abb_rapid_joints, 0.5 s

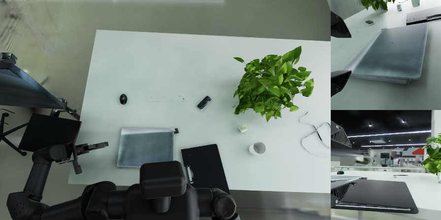R joints 78 -17 3 -87 -99 -1 87, -49 -290 87, 99 16 0, 0 -1 -100, 61. L joints 41 71 28 -98 -82 -59 33, 296 339 134, 30 -78 -54, 2 58 -82, 60. Camera 57 -14 1343, 36 -1 -93, 0 -100 1
T_ROB_R: MoveAbsJ [78.0,-17.1,2.7,-87.2,-99.0,-1.0,86.5], vmax, fine, tool0;
T_ROB_R: g_MoveTo 61.1;
T_ROB_L: MoveAbsJ [40.6,71.4,27.8,-97.6,-81.9,-59.3,32.8], vmax, fine, tool0;
T_ROB_L: g_MoveTo 60.3;

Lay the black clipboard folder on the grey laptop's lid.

T_ROB_R: MoveAbsJ [65.5,-15.9,6.9,-72.2,-99.6,-1.2,89.3], vmax, fine, tool0;
T_ROB_R: g_MoveTo 60.4;
T_ROB_L: g_MoveTo 60.4;
